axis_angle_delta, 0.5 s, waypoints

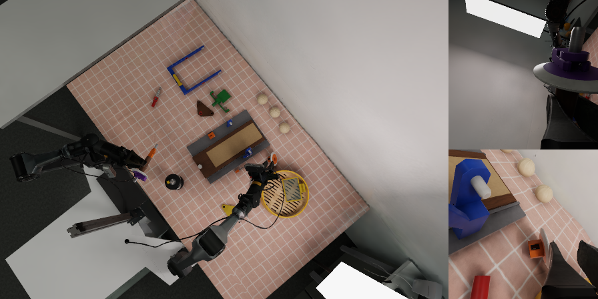R 581 -209 90, 82 29 -50, 55 -62 55, 25. L 167 89 322, 48 -87 10, -23 -24 -94, 20. Camera 341 -178 1400, 9 11 -99, 78 -63 0

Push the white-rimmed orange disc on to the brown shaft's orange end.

right position: 0.3 0.6 -2.0; rotation: -0.43 -0.14 0.89 9.0; gripper: 2.4
left position: 0.0 0.0 0.0; gripper: 0.0
